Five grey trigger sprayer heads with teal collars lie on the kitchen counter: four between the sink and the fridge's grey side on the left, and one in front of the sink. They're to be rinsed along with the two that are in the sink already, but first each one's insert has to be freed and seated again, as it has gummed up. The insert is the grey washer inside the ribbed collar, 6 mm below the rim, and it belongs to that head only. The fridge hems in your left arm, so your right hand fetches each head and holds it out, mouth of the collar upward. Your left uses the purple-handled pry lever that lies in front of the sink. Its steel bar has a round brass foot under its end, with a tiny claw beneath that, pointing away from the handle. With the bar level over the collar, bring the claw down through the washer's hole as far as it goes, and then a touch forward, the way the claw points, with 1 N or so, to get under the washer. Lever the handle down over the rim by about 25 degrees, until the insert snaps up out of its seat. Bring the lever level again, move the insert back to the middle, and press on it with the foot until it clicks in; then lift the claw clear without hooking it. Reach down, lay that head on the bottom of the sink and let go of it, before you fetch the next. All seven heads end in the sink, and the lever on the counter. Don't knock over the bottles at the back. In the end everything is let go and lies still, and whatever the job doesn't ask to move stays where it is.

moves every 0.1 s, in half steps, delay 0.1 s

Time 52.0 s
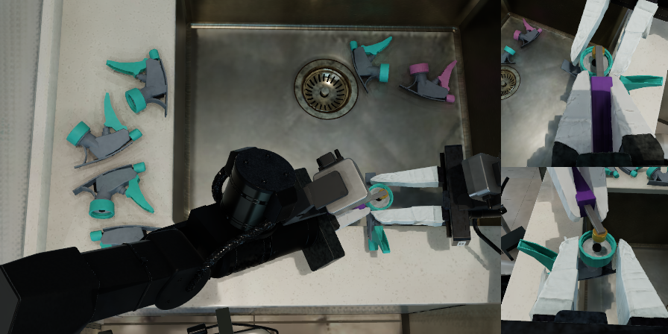C575 R548690290404528499499501600031 L544684288581548533540495408016

hold
hold
R500506500 L496496499
R502510500500498498490 L493490496
R503512515496496489490 L489482504500494502490
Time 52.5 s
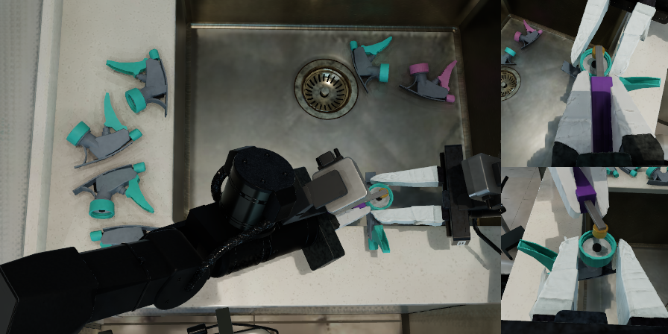C575 R548691291404529499499501600031 L543683288582547534540496409016

R504510527492492478490 L486478509501490506490
R513508556501488464490 L486478530502478511490
R520508578504488454490 L487472550504468511490
R534540583514490454490 L482472568506464511490
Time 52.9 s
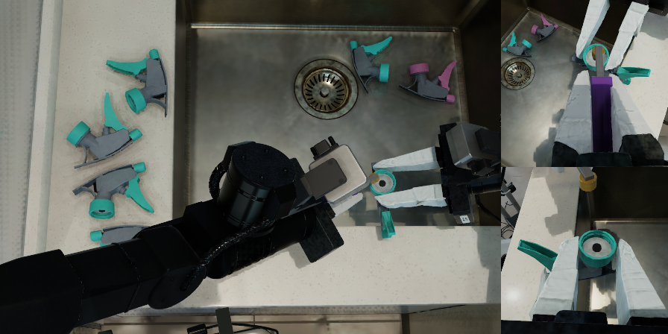C575 R552695300415551491496510599031 L540678295572551546554500416016

R542572574517490459490 L476480575503464513490
R545606550510492461490 L459484577503466513490
R542624535508494463490 L447480579504466511490
R539626527506498454490 L429480577502462511490
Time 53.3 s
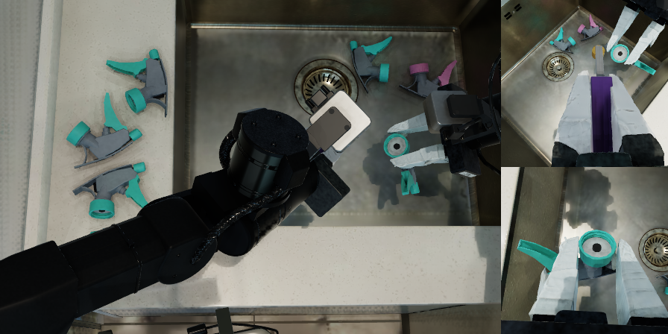C575 R562712313435576495492500600031 L532672309554555564573507432016

R535622526505500446490 L422476570504460511490
R535614530508496444490 L421476557503460513490
R537614528508492444490 L422474549503458513490
R544620525501490447490 L427470548508456510490
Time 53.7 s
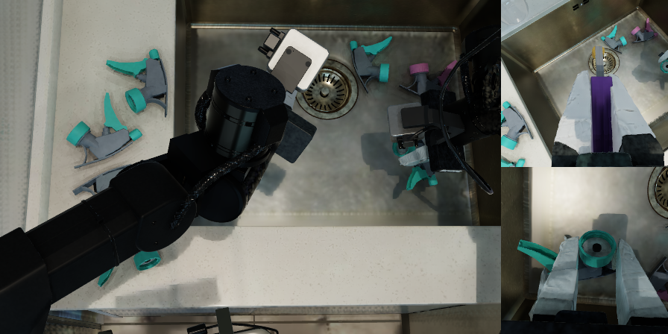C575 R573735320472596501492497600031 L516666321528556578589515457016

R546624522496490450490 L429468548511456508490
R535612518498494463490 L432460551513462505490
R520600510497498475490 L436454554516466501490
R508574500497498487490 L437442548520472502490
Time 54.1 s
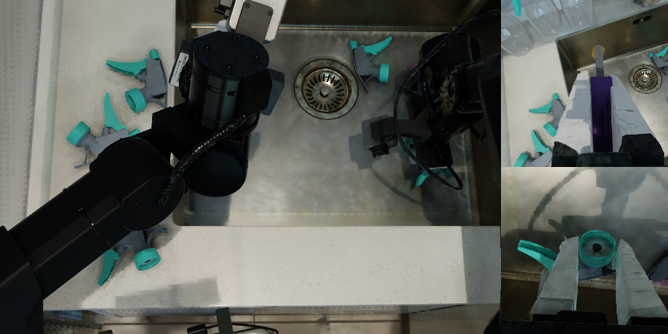C575 R582755325501600500488500599031 L503656331504548588597520485016

R498554498 L440436543522478503490
R497532495 L444434531520482500490
R496516499 L446430525518484500490
R494506501 L457446518514488501490
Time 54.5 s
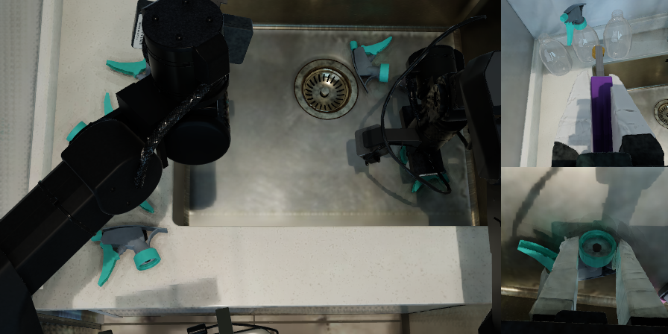C575 R582762324502600499487502599031 L493643337492535593597523499016

R493502503 L467462511510492500490
R493500503 L484488507
R495500503 L491500504
R496500501 L493502503
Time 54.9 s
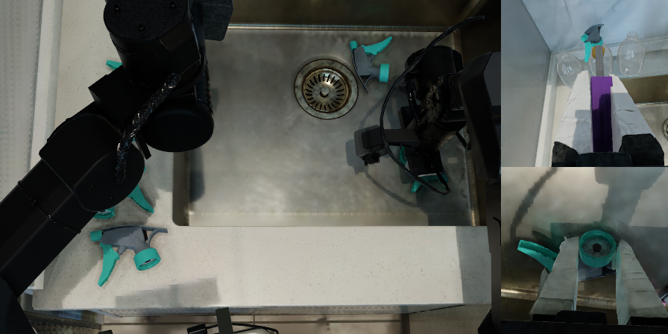C575 R582762324502600499487501599031 L489637338490531594597522503016

L495502503
L495502503
L495504503
L496504501
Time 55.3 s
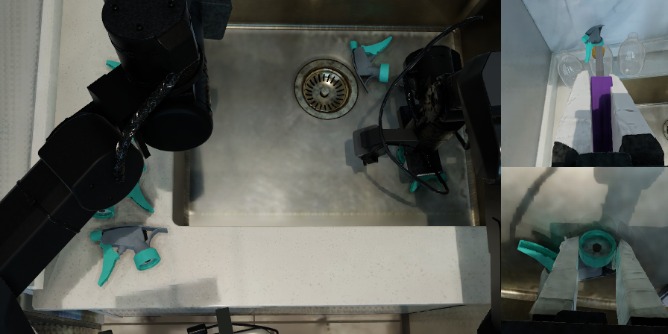C575 R581762325502600499487501599031 L489637338489531595597522504016

hold
hold
hold
R500500500500500500516
R500500500500500500516
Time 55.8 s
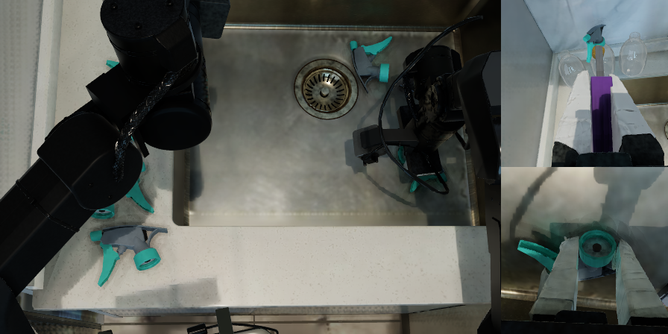C575 R581762325502600499487501599034 L489637338489531594597523504016

R500494500500500500511
R500490502
R496472501
R494456499500498500500
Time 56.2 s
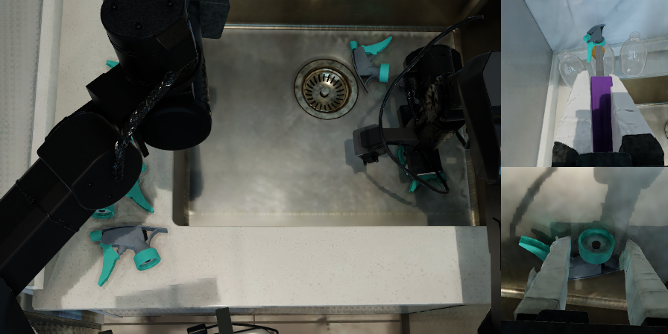C575 R581761325502600499487501599045 L489637338489531594597523504016

R471438494502486500500
R450428483504476499500
R417422477504464499500
R399420475502456498500
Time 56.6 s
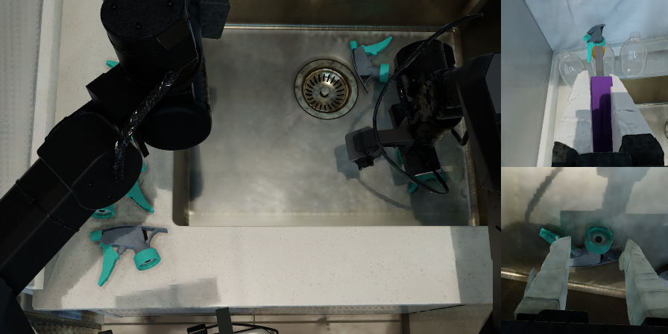C575 R573750321504600500473501596045 L489637338489531594597523504016

R384420480500454498500
R380422485498456498500
R379424491498456498500
R380426489497456495500
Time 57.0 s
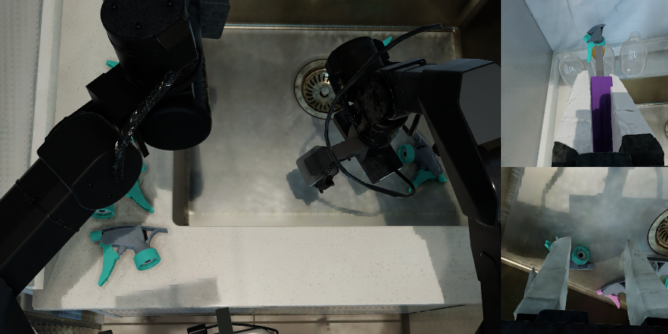C575 R551735317508600499445505583045 L489637338489531594597523504016

R382430479499452496500
R381434471500448498500
R387440452504444503500
R391444443509440508500
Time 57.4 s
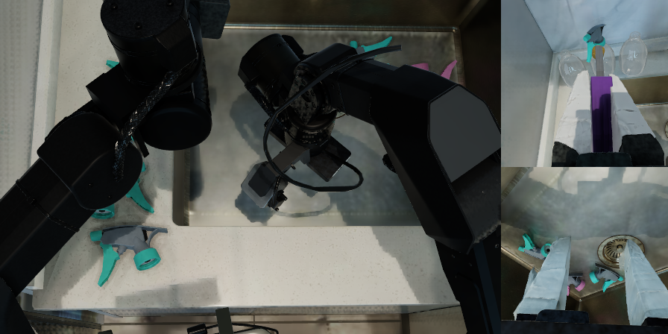C575 R528722312510599504420505559045 L489637338489531594597523504016

R403440429514440511500
R408432423519442514500
R411426418521444515500
R413422418521448515500
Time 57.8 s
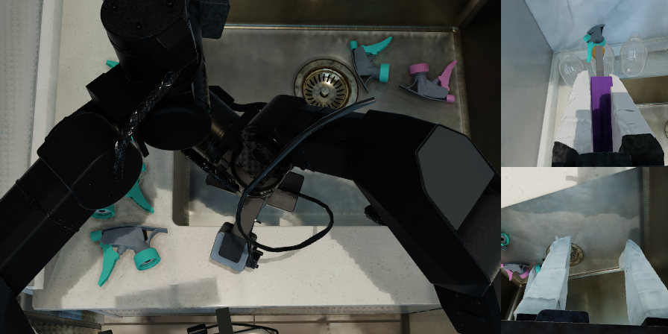C575 R510711297499598518403495522045 L489637338489531594597523504016

R413428418518448512500
R409434418518446510500
R408460422517444508500
R408480423513444505500
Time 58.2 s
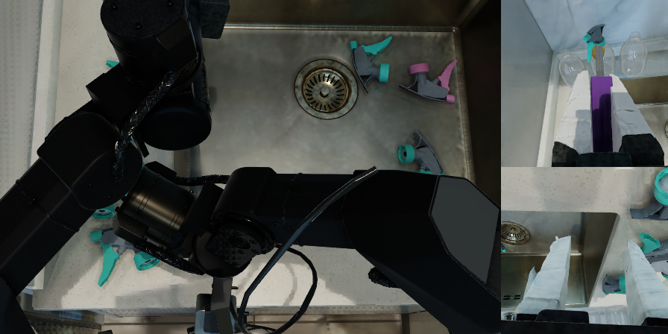C575 R493699282484595528402488483045 L489637338489531594597523504016

R432502443510458502500
R451512459506470499500
R479512481502486498500
R493508492
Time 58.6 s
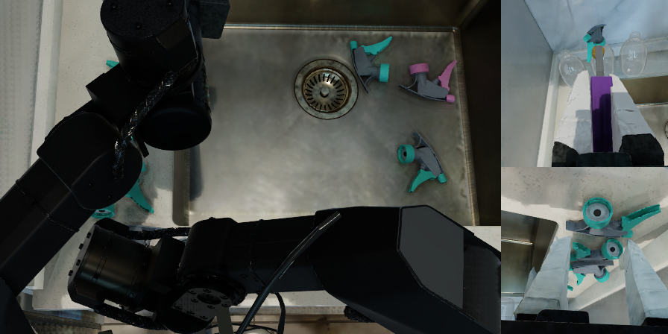C575 R483699273477593528408489462045 L489637338489531594597523504016

hold
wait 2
R500508500
R500514502
R499528504
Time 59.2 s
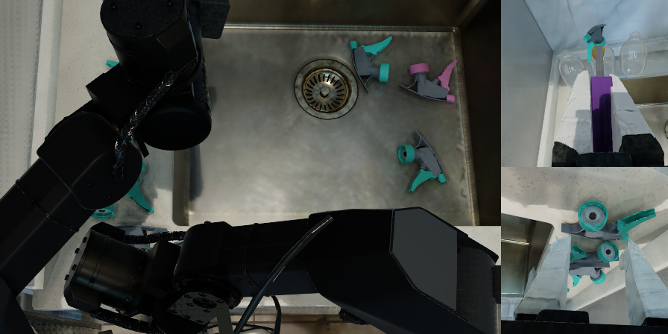C575 R482699273476593529409488461045 L489637338489531594597523504016

R501540504
R503546507
R501546506
R501538506
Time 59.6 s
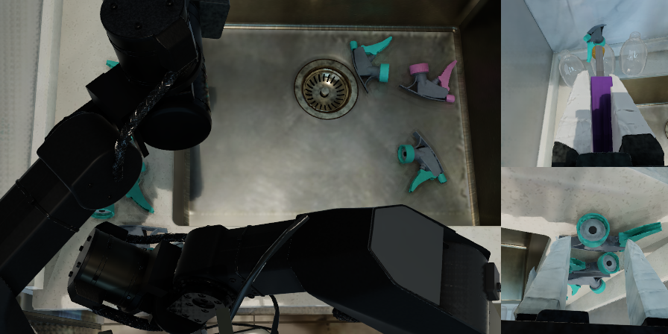C575 R481706274476593529409488461045 L489637338489531594597523504016

R501534504
R501524504
R502516502
R502510500500500498470
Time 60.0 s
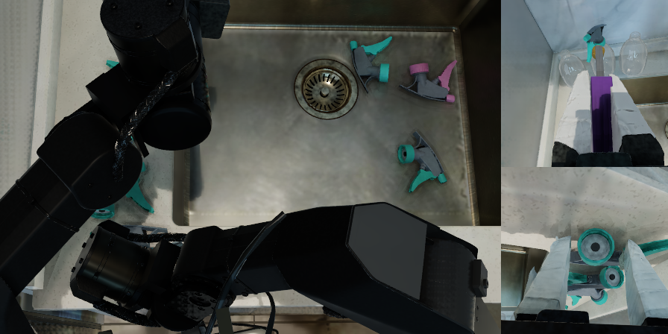C575 R481710275476593529409489461045 L489637338489531594597523504016

R504506501500500498470
R504506501498500498483
R504506501498500498485
R502504500500500500485
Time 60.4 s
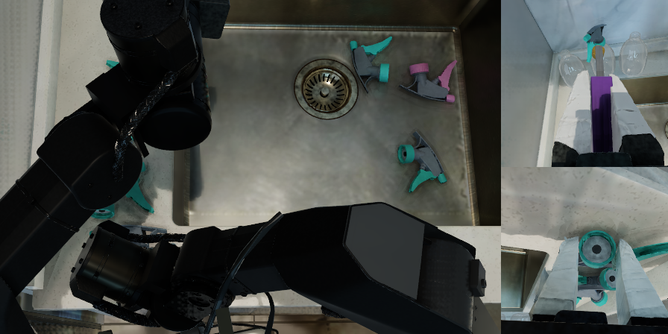C575 R481710275476593529409489461031 L489637338489531594597523504016

R504506501500500498485
R504504501
R502504500
R502504500
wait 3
R502494500
R500486500
R511466498497506504490
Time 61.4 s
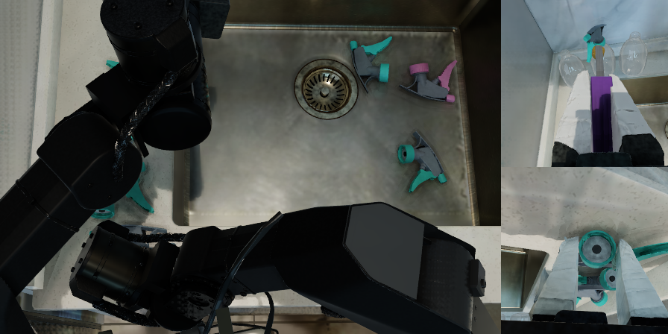C575 R481710275477593529409490461031 L489637338489531594597523504016

R519446496494512509490
R546432497484526517490
R567426502475538523490
R579436533461542518490
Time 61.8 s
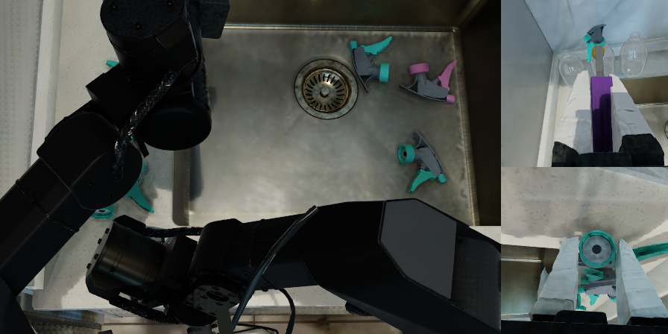C575 R490704273477595520404481479031 L489637338489531594597523504016

R577446563454544517490
R558464596452544516490
R543480605449540518490
R536500602454542525490 L511512498498502502490
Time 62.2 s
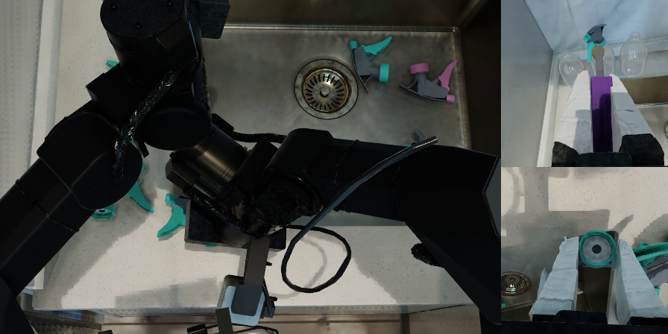C575 R502699286468594490406470514031 L489637338489531594597523504016

R535520587457544528490 L519522498496504501490
R552522554462550527490 L540550492489510502490
R565516530466556528490 L560574486485514503490
R593490507467554520490 L571590472481522504490
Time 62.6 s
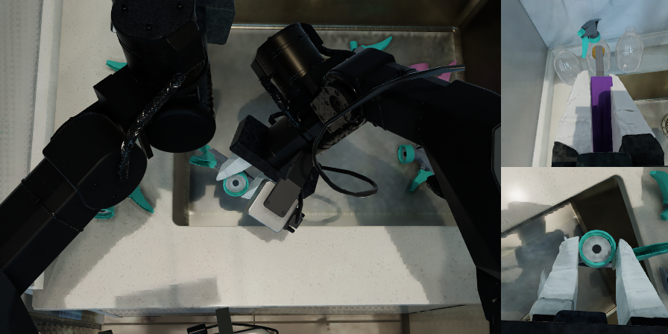C575 R511705297445580477425464555031 L493644338492536593597523499016

R607466506470554514490 L572590458477528503490
R606446520467552511490 L563576444477532501490
R605438534463548511490 L561560441480534496490
R584456546460546514490 L570556441483538494490
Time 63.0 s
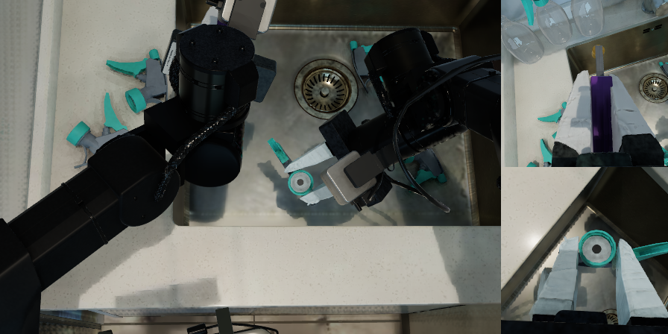C575 R533698299430568477452480586031 L507661329512549586594521475016

R567478549460544516490 L579556447487540493490
R542502533467532513490 L583552446489542492490
R526512524478522510490 L583548444492544490490
R506506509491508506490 L577546436492546488490
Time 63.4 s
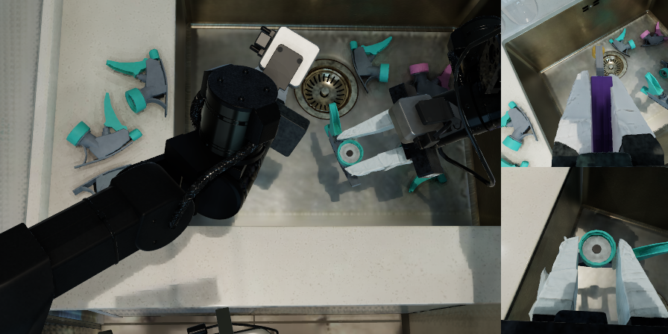C575 R542696306419556481476498597031 L523671318540554574584512446016

R501498504 L570548431493544486490
R495492503 L560550429495540487490
R495490503 L556552430497538487490
R493490503 L542546447498528491490
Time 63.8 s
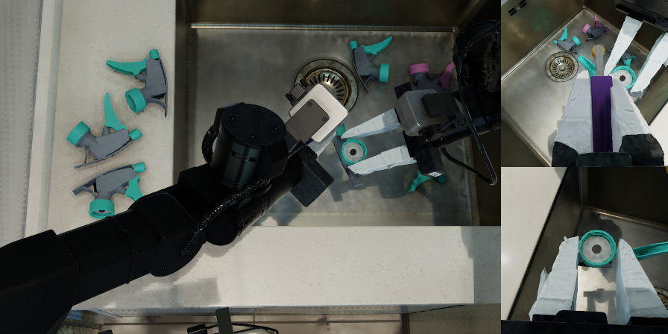C575 R543697306419555481477500597031 L535681305565551556565502424016

R494490501 L527542467499518494490
R496492501 L515534485499510496490
R496494501 L503534495
R496496501 L498524502
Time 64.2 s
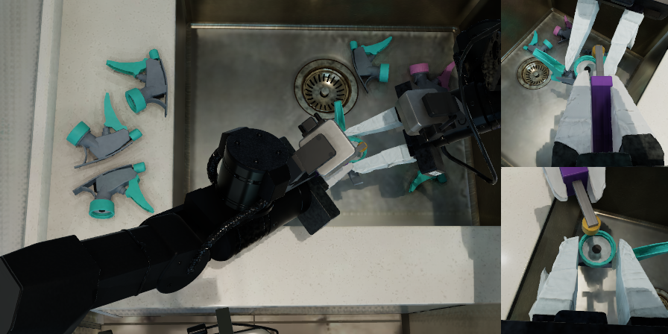C575 R543696306419555481477499597031 L539686301571549550558499419016

L497518504
L502510500
L502508498
L502506498
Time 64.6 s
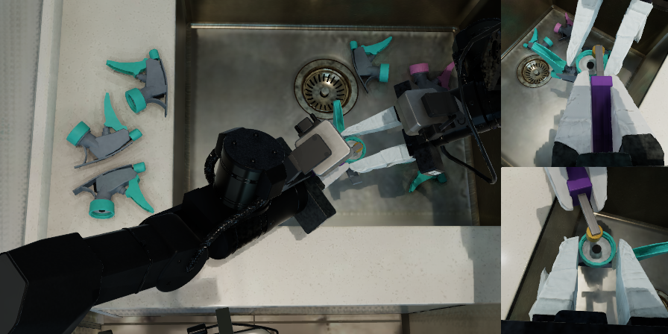C575 R543696306419555481476499597031 L538687302571549550558499419016

L502506498
L502506498
L502504498
L502504498
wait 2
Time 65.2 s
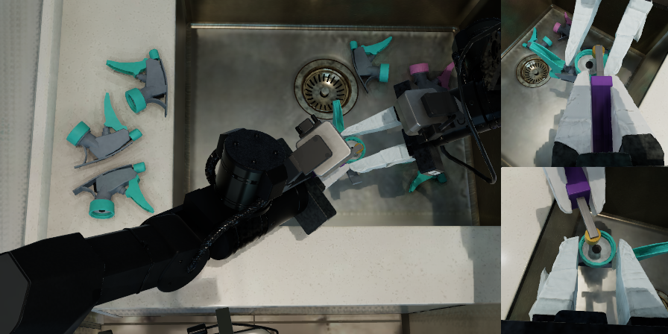C575 R543696306419555481476499597031 L539688302571549550558499419016

hold
L500502500
L500506500
L497510504
L495516503
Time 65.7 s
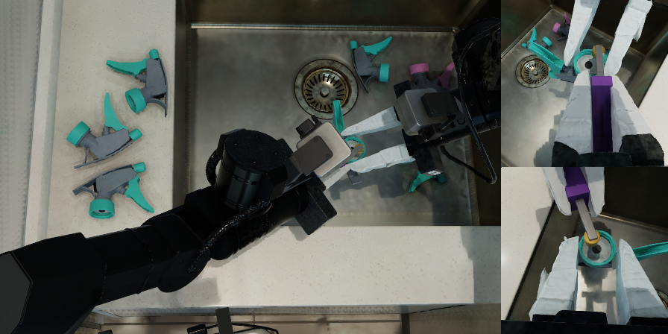C575 R543696306419555481476499597031 L539689302571549550558499418016

L495518505502500500490
L497520505
L497520504
L497520504
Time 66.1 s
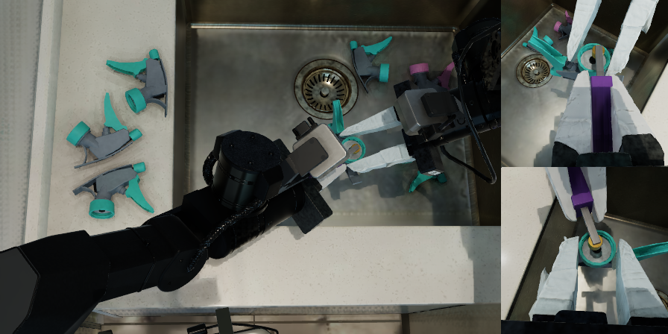C575 R543696306419555481476499597031 L538692302572548550558500418016

L498516502
L500514502
L500510502
L502512500
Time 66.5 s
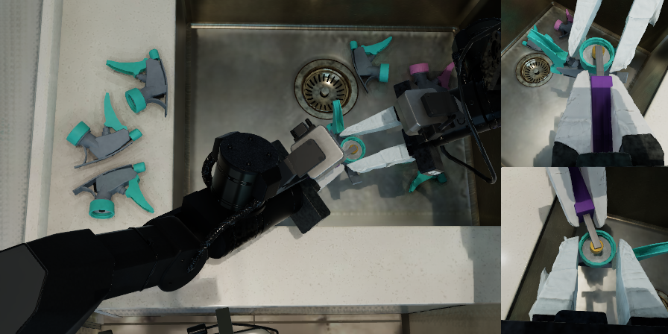C575 R543696306419555481476498597031 L538694303572548551558500418016

L502508500
L502510500
L502510498
L500510498
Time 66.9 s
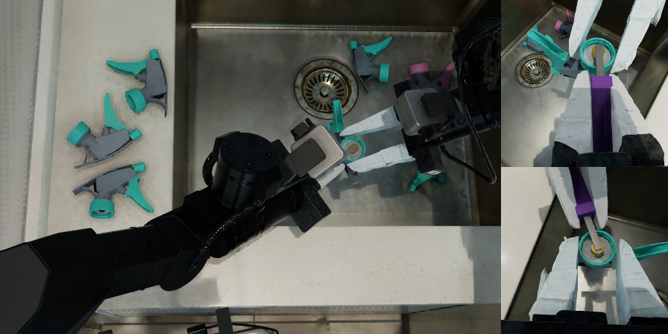C575 R543696306419555481476498597031 L538694303572547551558500419016

L500510498
L501510496
L500510498
L500508498
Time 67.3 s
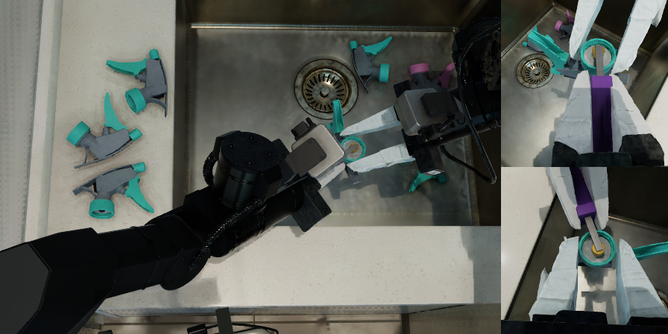C575 R543696306419555481476498597031 L539694304572548551558500419016

L500506498
L500506498
L498504498
L498504498
L500504498
L500504498
L500504498
L500504498
L500504498
hold
hold
hold
L500504498
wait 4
L500504498500500498490
L500502498501500496490
L498506498506500491490
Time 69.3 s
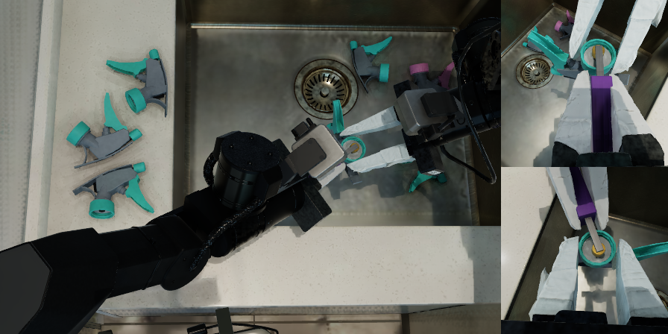C575 R543696306419555481476498597031 L539694303572547551558500419016

L496508499509500486490
L496508497512500482490
L496510497514500481490
L496510499514500481490
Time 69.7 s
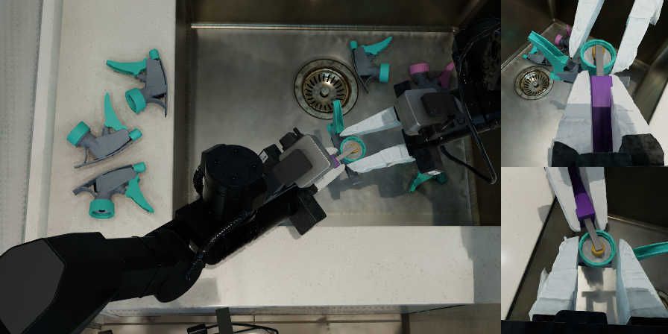C575 R543696306419555481476499597031 L539695303577533555558500418016

L496510499514500481490
L498510498514500481490
L498510500512498480490
L498510500512500480490
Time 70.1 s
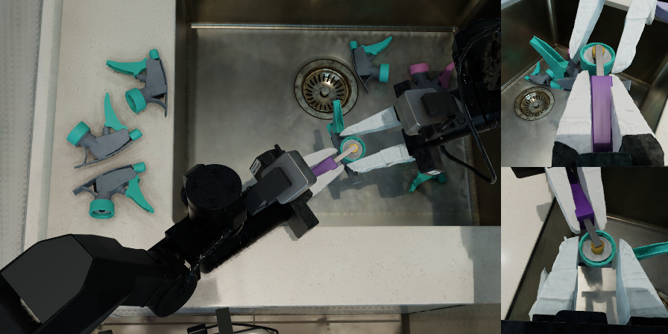C575 R543696306419555481476498597031 L539695304581515557558500419016

L498508500512500482490
L498508500509500488490
L498508500506500493490
L498508500
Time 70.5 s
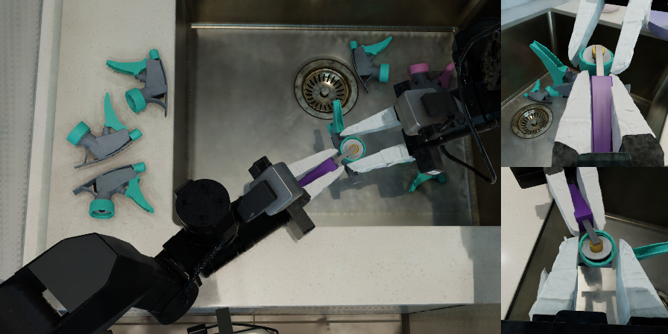C575 R543696306419555481476498597031 L539696303582503557557500418016

L498506502
L502506502
L502506502
L500500500
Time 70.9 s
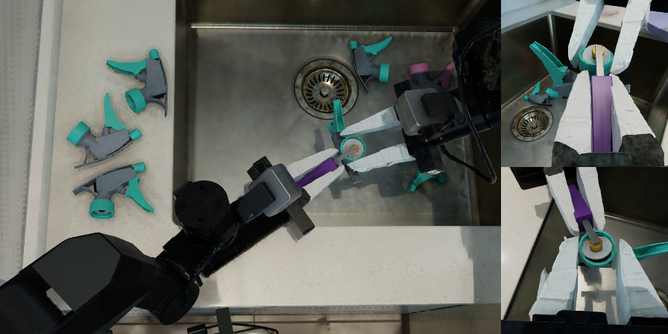C575 R543697307419556482476498597031 L539696304582502557557501418016

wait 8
L498502498
L495502497
L491502494
L491504494495498503490
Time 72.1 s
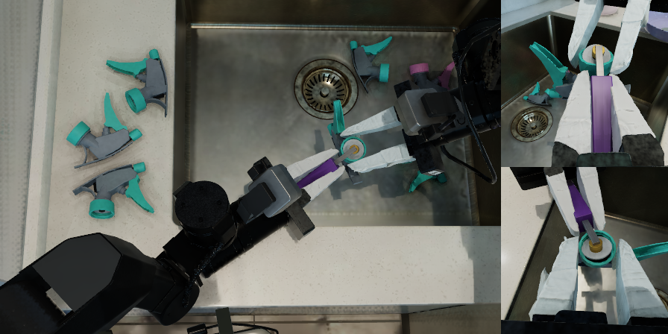C575 R542696306419555481476499597031 L539696303582502557557501418016

L491506494492498507490
R504502503 L493504494489498514490
R504502503 L495500497486500519490
R504502503 L496498497483500523490
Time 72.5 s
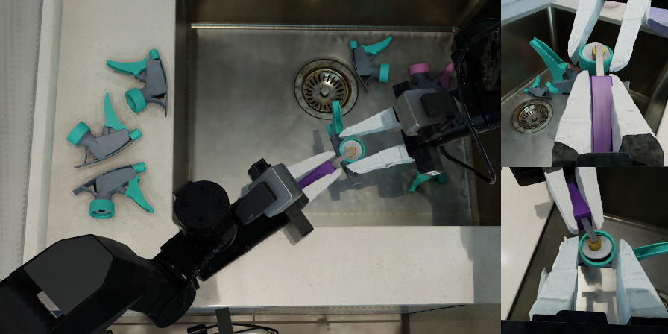C575 R542696306419555481476499597031 L538696302581512557558500418016

R504502503 L498498500483500523490
L498496500485500521490
L498496500485500521490
L500494500483500523490
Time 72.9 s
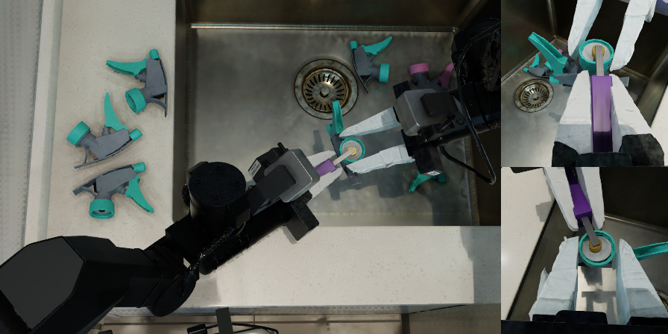C575 R542696306419555481476499597031 L538695303578530555558500419016

L500494500483500523490
L500496500488500518490
L500498500491500514490
L498502500494498509490
